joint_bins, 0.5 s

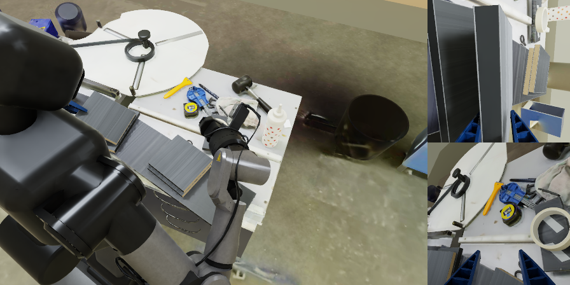R joints -1 -46 -17 -128 97 -66 106, 384 -182 222, 55 67 -50, 31 -72 -62, 38. L joints 45 81 9 -115 -26 -46 -60, 222 266 134, 38 -77 -52, 13 -51 85, 26. Camera -38 -477 926, 44 30 -85, 56 -83 0

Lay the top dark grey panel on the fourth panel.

128 128 128 128 128 128 128 96 91 148 71 118 96 183 109 117
